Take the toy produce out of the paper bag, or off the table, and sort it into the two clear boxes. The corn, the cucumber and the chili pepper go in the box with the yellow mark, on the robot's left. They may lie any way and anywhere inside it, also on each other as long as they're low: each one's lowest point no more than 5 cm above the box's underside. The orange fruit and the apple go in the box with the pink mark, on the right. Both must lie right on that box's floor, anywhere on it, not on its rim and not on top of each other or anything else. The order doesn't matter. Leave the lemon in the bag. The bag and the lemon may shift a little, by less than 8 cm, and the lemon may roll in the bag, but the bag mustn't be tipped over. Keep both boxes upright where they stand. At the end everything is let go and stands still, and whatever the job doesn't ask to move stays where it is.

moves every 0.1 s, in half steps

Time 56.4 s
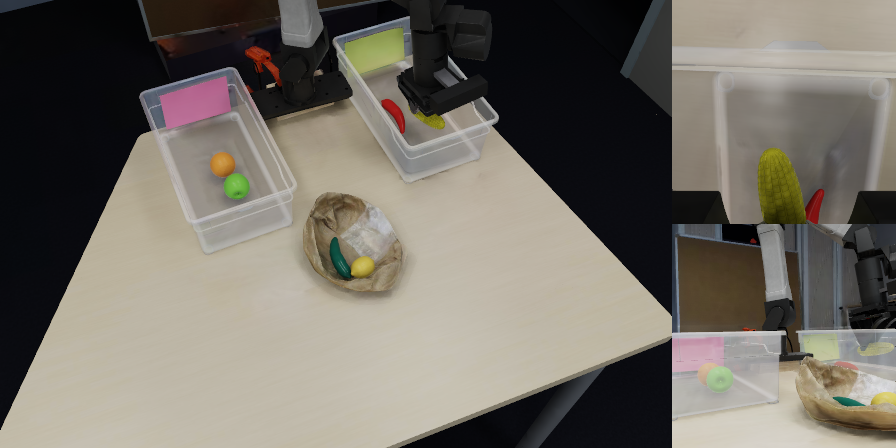C554 R537708464515599495410511457025

R536528498497502486490
R530524498497502488490
R528520496497502488490
R528514494497502488490
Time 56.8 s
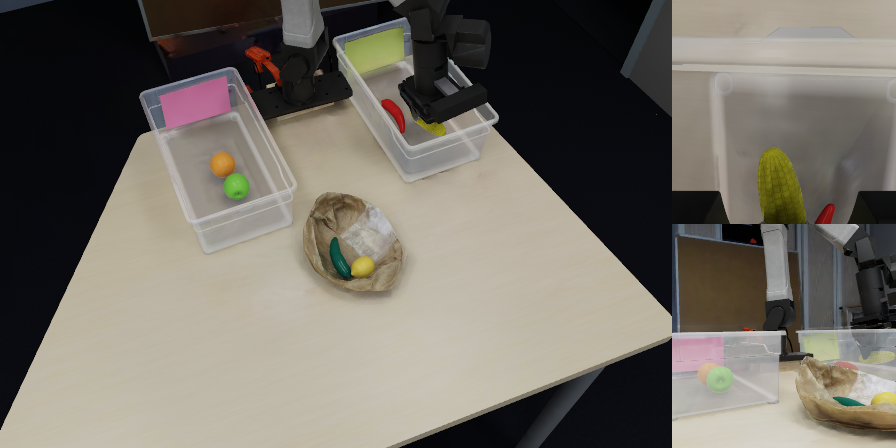C554 R539713464516599494410512458025

R526512493497500490490
R524512493497500490490
R522514493497500490490
R518508493496500492490
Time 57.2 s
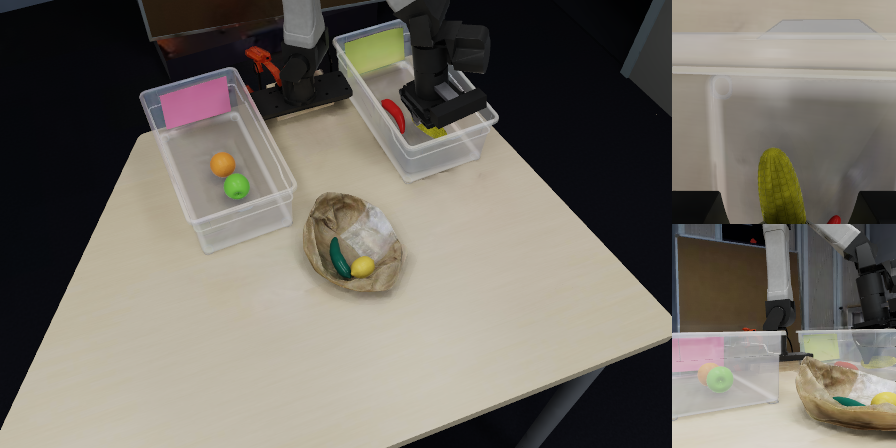C554 R539716465516598494410513458025

R518504493496500492490
R520502493496500492490
R520500493496500492523
R516500493498500492523
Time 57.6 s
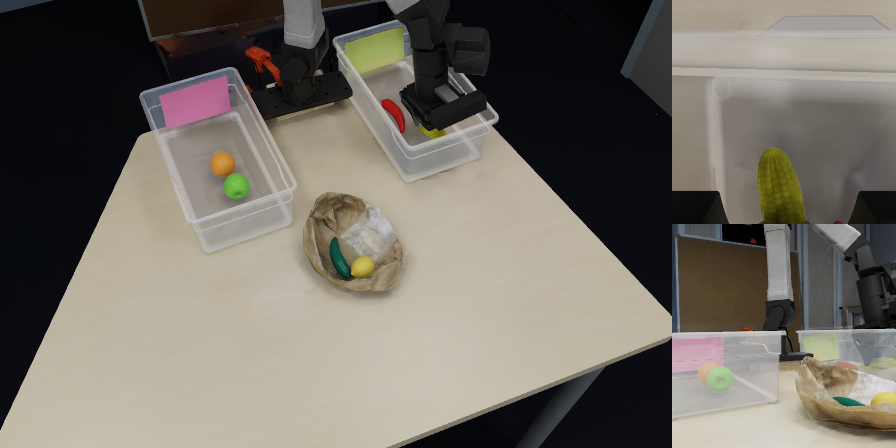C554 R540717464517598494410513458035

R516498493498500492522
R514496493498500494500
R514496495498500494500
R514496495498500494500
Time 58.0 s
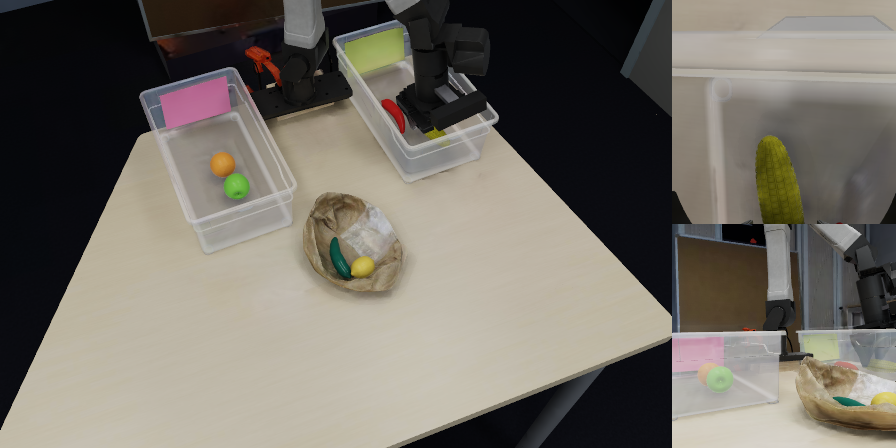C554 R540717464518598494410513458048

R514496495498500494500
R512496495
R508496496
R506496498
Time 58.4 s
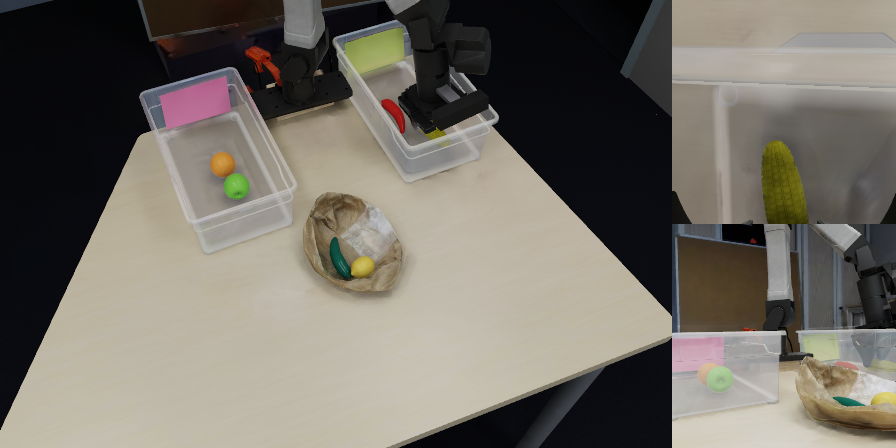C554 R541717464519598493411515457048

R504496498
R504496498
R504496498
R504496500
R504496500
R504496500
R504496498
R502498498
R502498500
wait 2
R496476500
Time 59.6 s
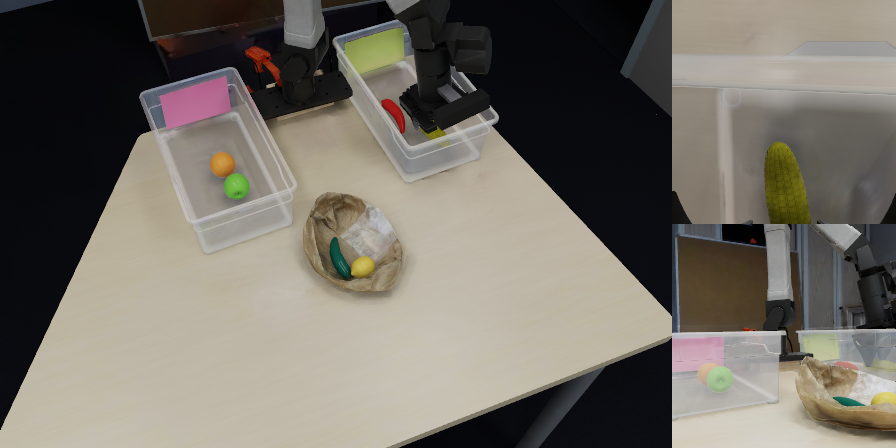C554 R542717464520598493411515457048

R494454500
R486416499
R476384499
R465368490
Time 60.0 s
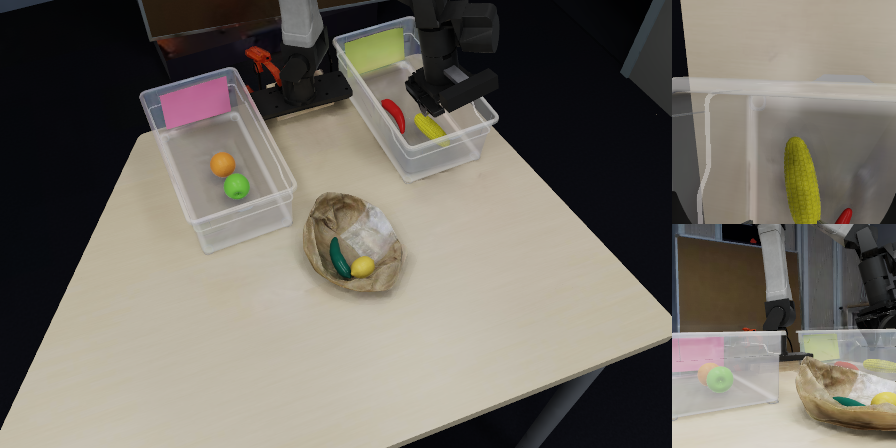C554 R545704462524597491411518457048

R451370481501500510500
R434390460501504518500
R423408448503504526500
R417442437502504528495
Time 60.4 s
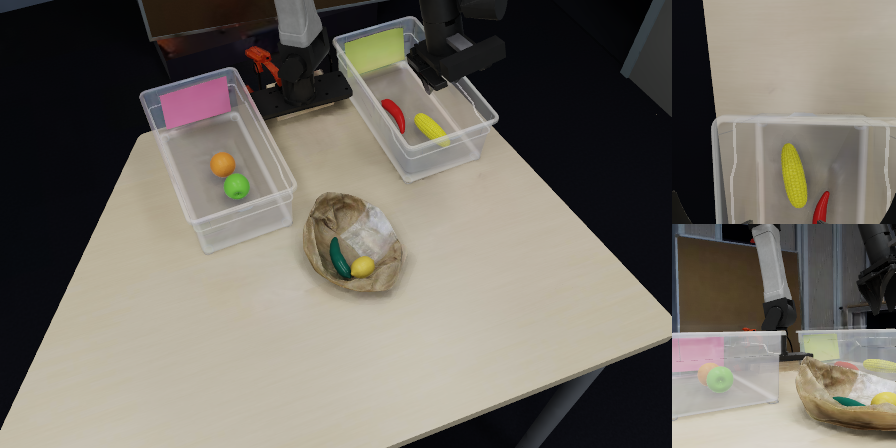C554 R542684452525596487409518462046

R419470437502502528495
R423498442502500528500
R427514442502500528496
R434516434501500524494
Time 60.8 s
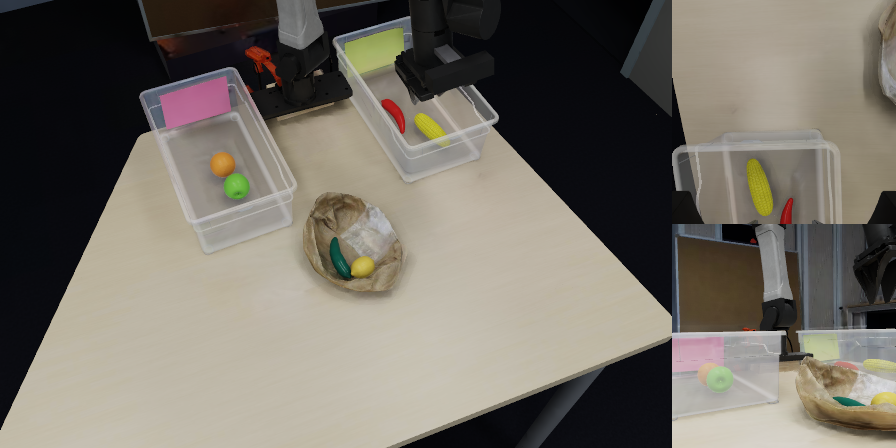C554 R534682441516598486406510467036

R438516430499500520500
R440522428497500520496
R440524428495500518495
R444526427495500516500
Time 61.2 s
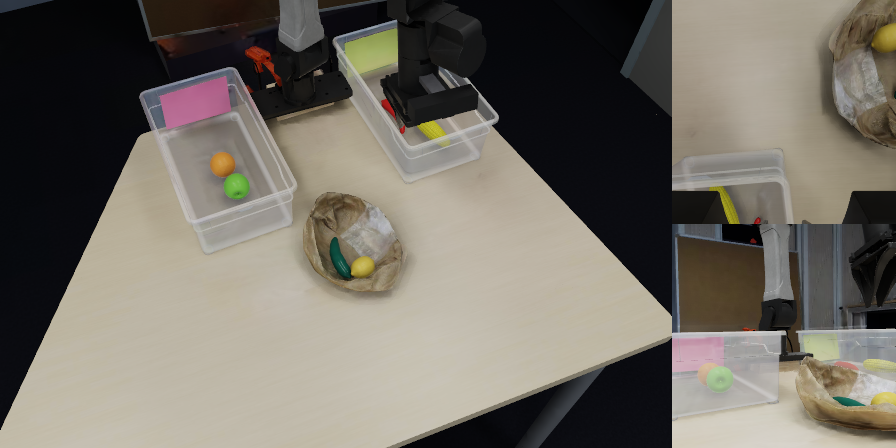C554 R526685430508599486404503471029

R446528423493500514505
R451530417491500514500
R455530419489500511500
R453532419489500511500
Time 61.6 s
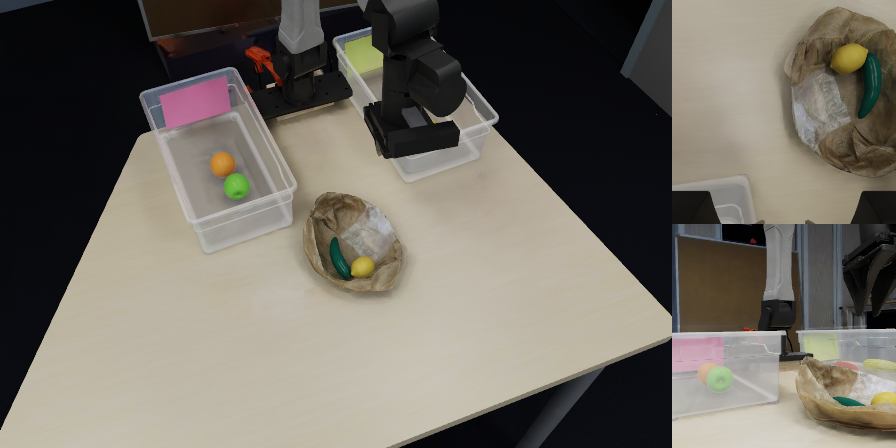C554 R518690419501599485403497474030

R451532419489500509500
R456528427489498509500
R456528427492496508500
R454530425494494506500
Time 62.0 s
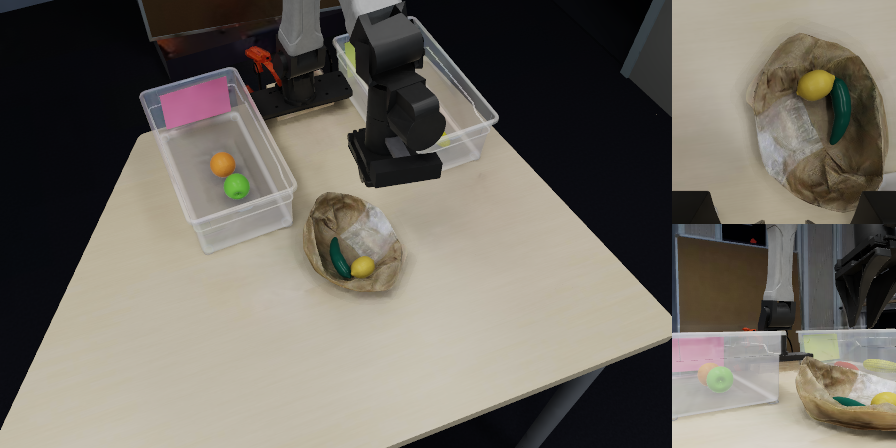C554 R512695409498599483403494476030

R463522440494496504500
R461524444494496502500
R465524448496494502500
R472520456496494502500
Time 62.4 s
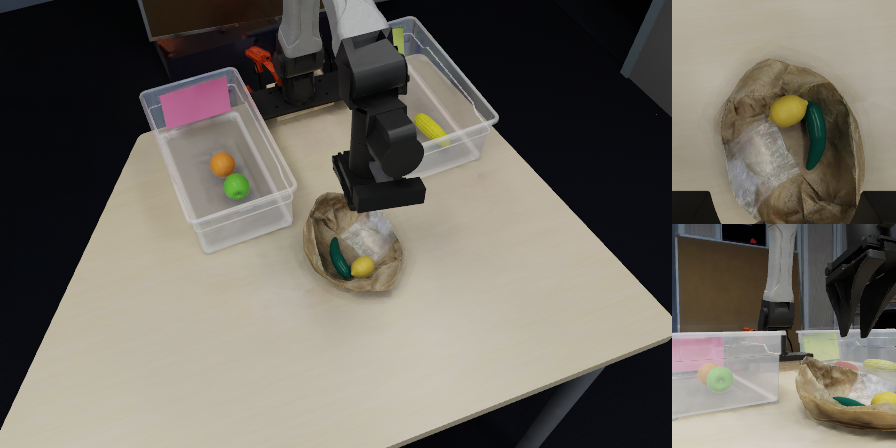C554 R506698401497598482403493477030

R474522458496494500500
R478520465498494500500
R480520465
R480520469
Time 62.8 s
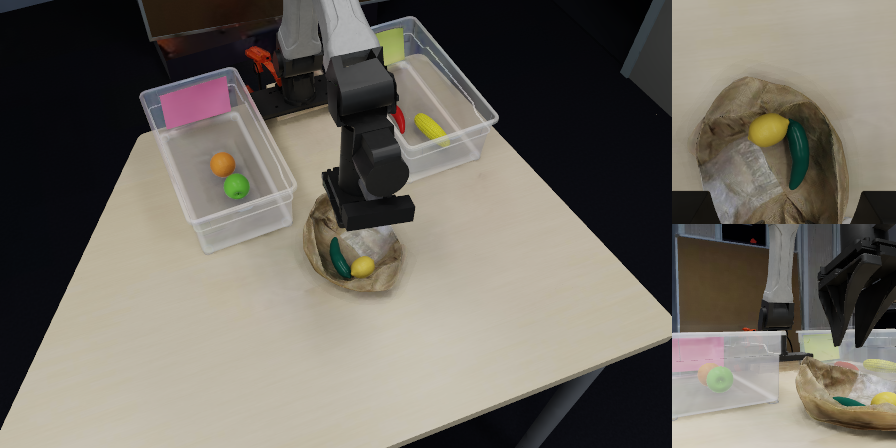C554 R502701396496598482403492476030

R483518475
R487514479
R489514479
R491516479
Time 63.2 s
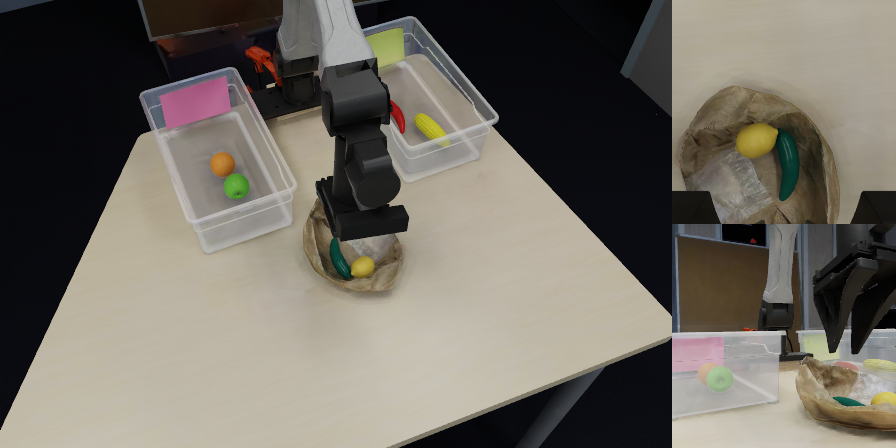C554 R500703394496598481403491476030

R491518483
R493518486
R497514488
R496510492
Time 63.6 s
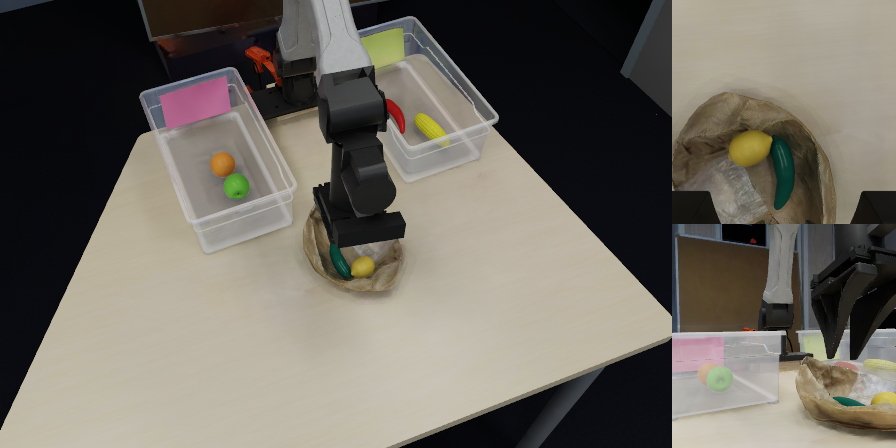C554 R499704392496598481404491475030

R498508494
R498506494
R498506496
R498506496
R498506496
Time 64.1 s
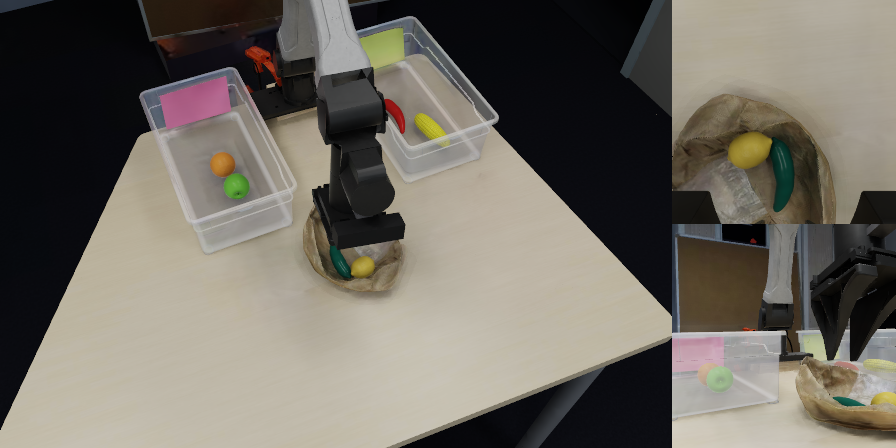C554 R499705392496598481404492475030

R500506498
hold
hold
hold
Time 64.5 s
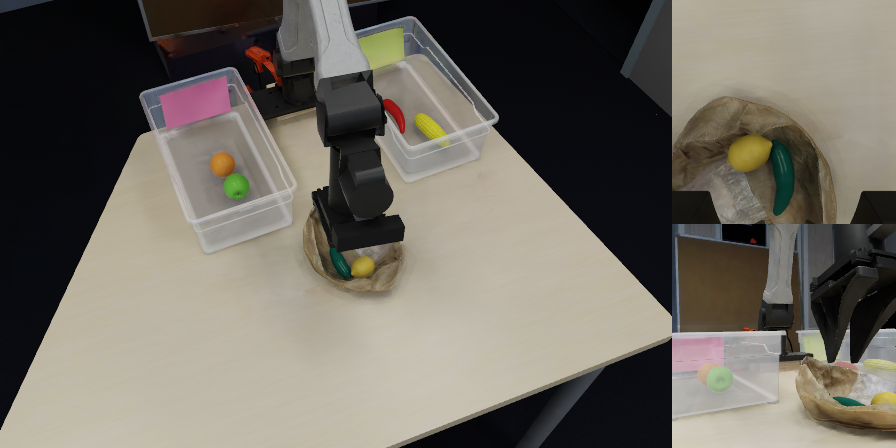C554 R499705391497598481404492474030

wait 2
R498518500
R498536498
R496550498
R496554504
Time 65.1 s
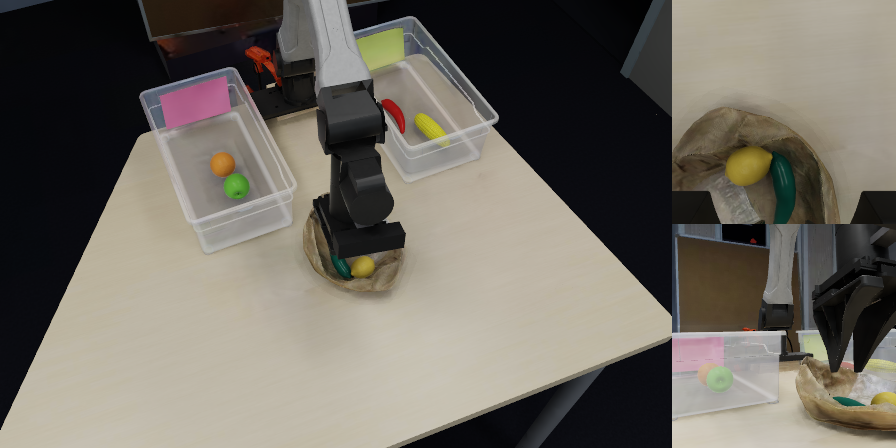C554 R500709390497598480404492474030

R494546508
R496538506
R496532504
R494530506
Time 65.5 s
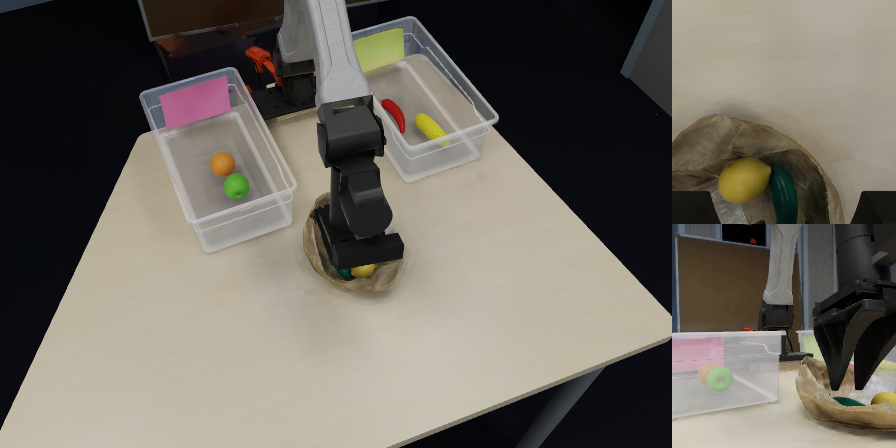C554 R500713389497598479404492474030

R493530510502498500500
R493530512
R495530512
R495528510
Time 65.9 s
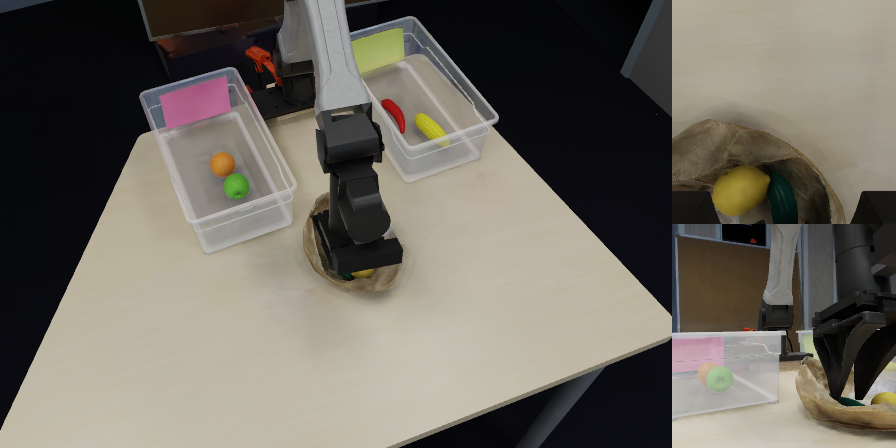C554 R499716388498598479404492474030

R495522512
R495516514
R495514516
R493514518506502500500
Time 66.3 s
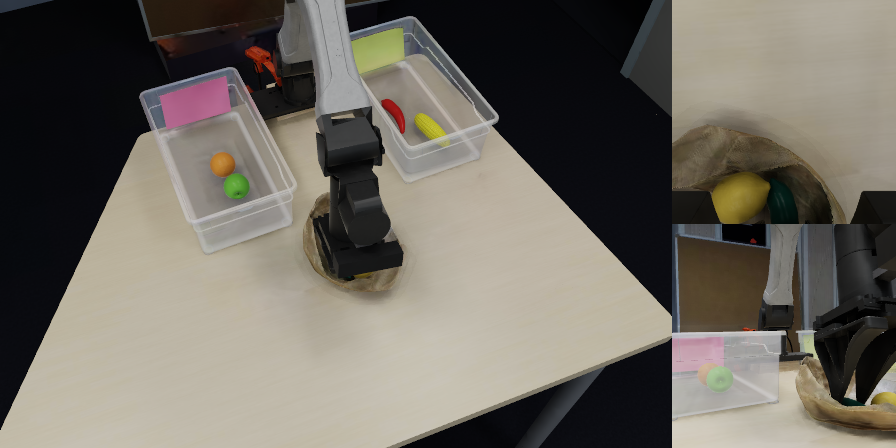C554 R500717388498598478404492473030

R493512518506502500500
R495510516506500500500
R497506510
R500504506
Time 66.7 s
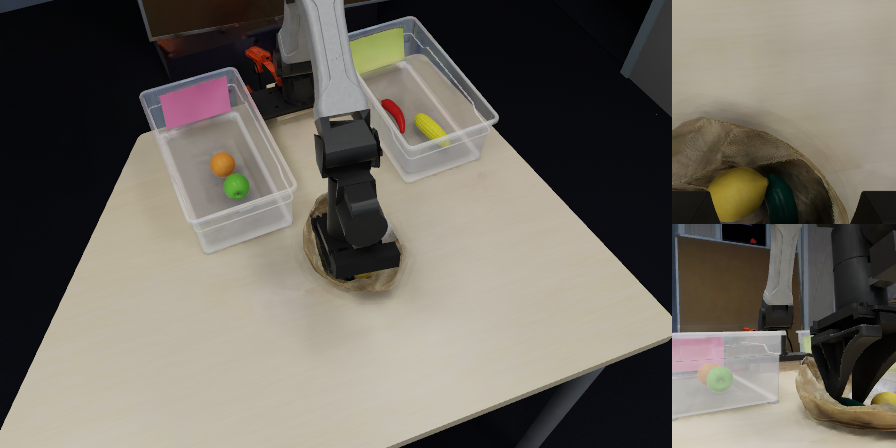C554 R499718389498598480404493474030

R500502506
R500502504
hold
hold
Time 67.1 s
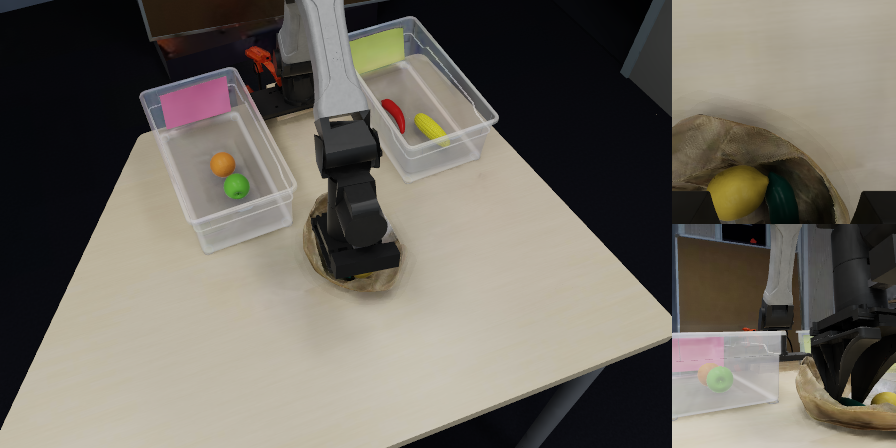C554 R499719389498598480404493473030

R500500502500500502470
R500498502500500502470
R500500502500500502482
R500500500500500500484
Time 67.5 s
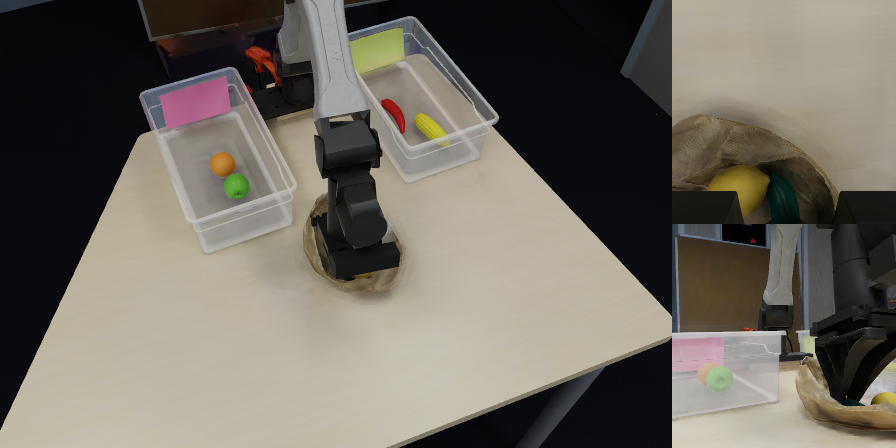C554 R499719390498598481404493473016

R500500502500500500485
R500498502500500500485
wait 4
R500478506
R501458512
R502424530
R503388546
R510368565
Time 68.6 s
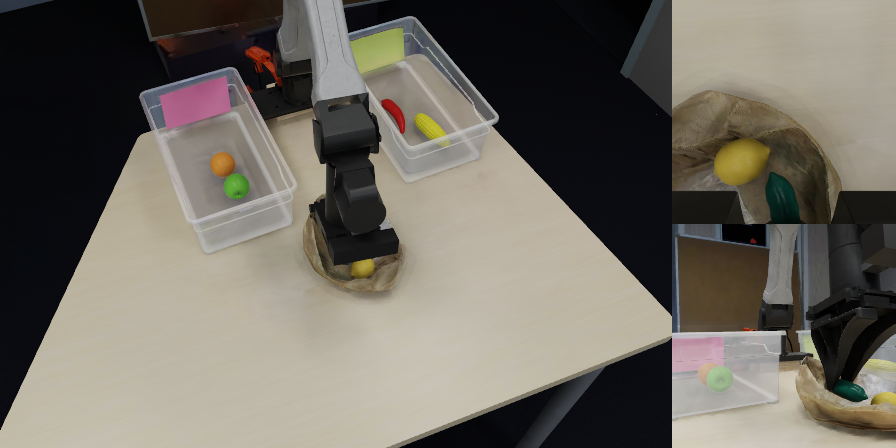C554 R498711393498598481404493473016

R517368581
R523398595502500498490
R520428603510500499490
R514448599512502499490
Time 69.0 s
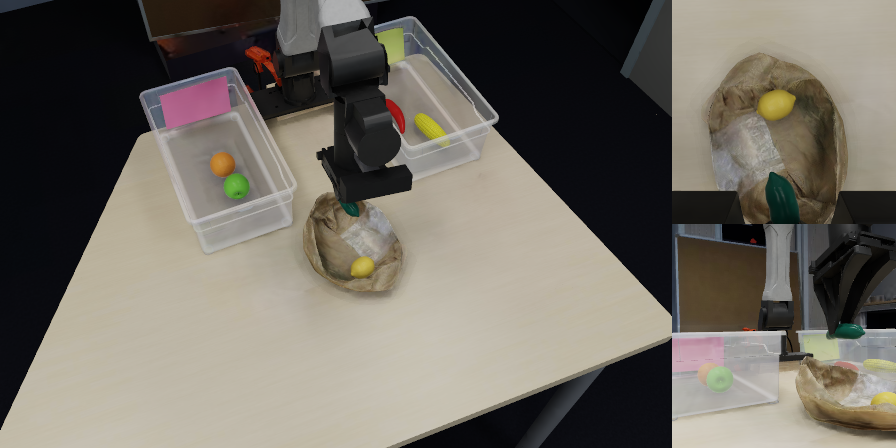C554 R502696405500598479405494470016

R517456597512502497490
R523456597508500494490
R525456594506500492490
R529460596506500492490
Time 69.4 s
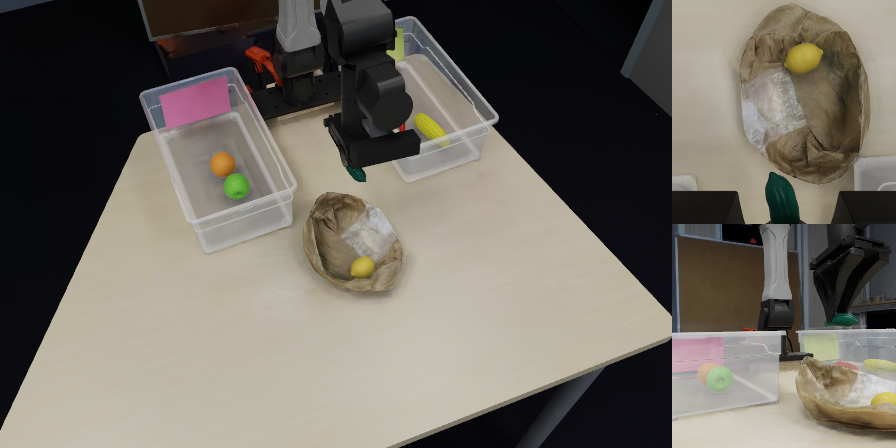C554 R505691418502599483406496467016

R531464596509500490490
R529468594508502492490
R531472596509502490490
R531476596509502490490
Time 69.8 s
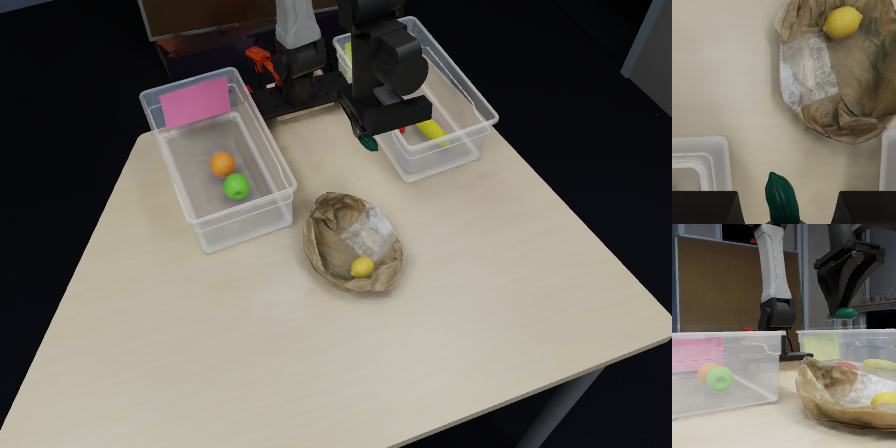C554 R509688431505599486407500462016

R531480596508502492490
R531484594510504493490
R533490594510504493490
R531492592508506492490
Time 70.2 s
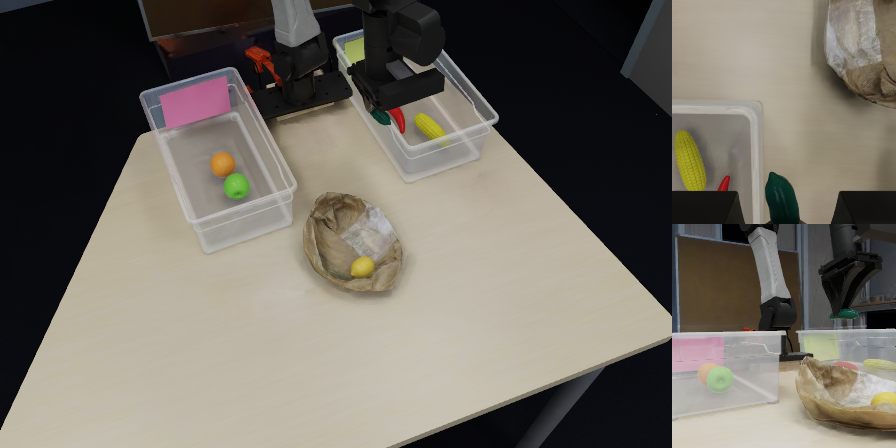C554 R515688445508599491409503458016

R533496592509506490490
R535500588509506490490
R535504584509508490490
R539510580509508490490
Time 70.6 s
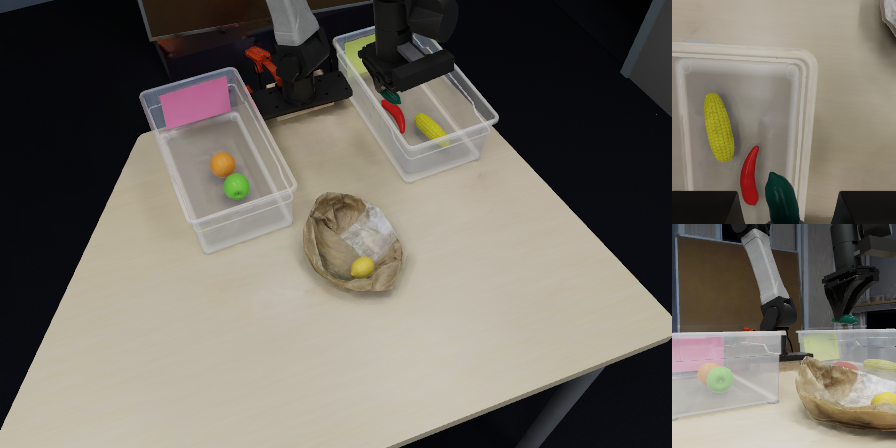C554 R519690459509599496411506455016

R544514579507510488490
R548512569505510486490
R554520563503512484490
R559526559501512484490
